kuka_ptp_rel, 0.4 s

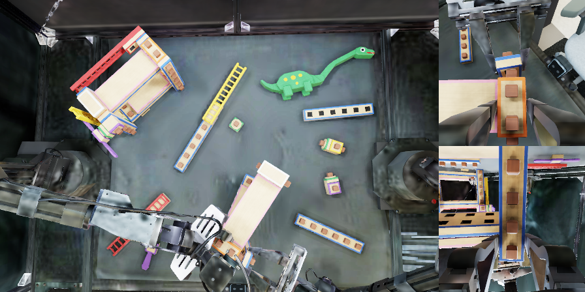R joints 47 22 24 81 -75 -44, -190 -24 168, 42 90 -9, -91 42 -1, 31. L joints -16 -1 18 -15 36 27, -160 30 190, -32 -54 -78, -83 55 -4, 31. Camera -6 5 862, 10 6 -99, 0 -100 -6

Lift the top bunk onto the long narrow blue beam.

R: PTP_REL {A1 0.21, A2 0.00, A3 -0.24, A4 0.22, A5 -0.11, A6 -0.27}
R: GRIP(0.0)
L: PTP_REL {A1 0.86, A2 0.56, A3 0.86, A4 -1.41, A5 -1.15, A6 2.08}
L: GRIP(0.0)
